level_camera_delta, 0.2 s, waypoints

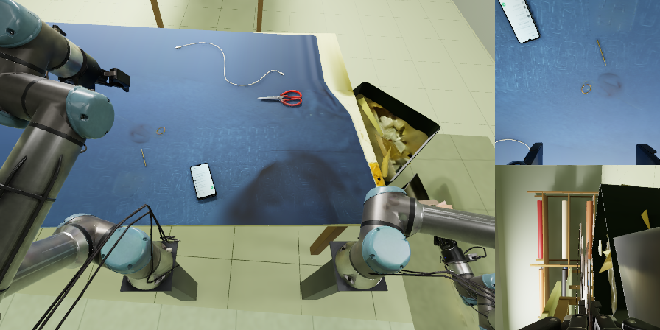R 870 1110 393, -7 0 100, -1 100 0, 6. L -366 495 554, 2 87 50, -100 2 0, 88. Camera 921, 1 85 53, 100 -1 0

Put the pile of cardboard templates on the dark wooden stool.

R505547498500500500495
